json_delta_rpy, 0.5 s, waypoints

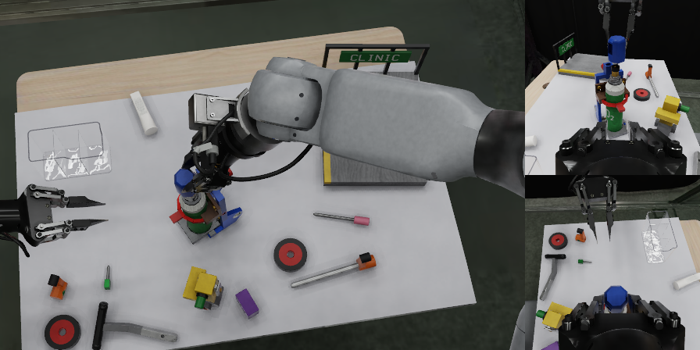R 495 92 244, 4 50 -87, 100 -6 1, 33. L 483 237 179, 7 -86 -50, -100 -9 1, 26. Camera 107 29 1270, 35 -5 -94, -14 -99 0

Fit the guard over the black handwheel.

{"right": {"position": {"x": 1.6, "y": -1.2, "z": -2.7}, "rotation": {"roll": -0.1, "pitch": -0.1, "yaw": -0.1}, "grip": 0.00}, "left": {"position": {"x": 0.8, "y": 1.3, "z": 0.1}, "rotation": {"roll": 0.0, "pitch": -0.1, "yaw": 0.2}, "grip": 0.29}}
